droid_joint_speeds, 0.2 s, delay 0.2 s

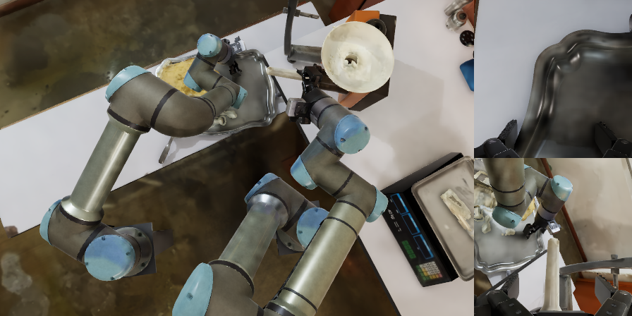R joints 45 -132 146 -133 -56 62, 404 -281 442, 68 13 -72, 73 -18 65, 87. L joints 50 -22 76 -168 -100 -141, 691 -170 12, 19 -39 -90, -97 -20 -12, 87. Camera 62 -4 1407, 16 -8 -98, -13 -99 6

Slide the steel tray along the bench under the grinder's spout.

[0.00, 0.00, 0.00, 0.00, 0.00, 0.00, 0.00, 0.01, -0.01, -0.02, 0.02, 0.00, 0.01, 0.00]
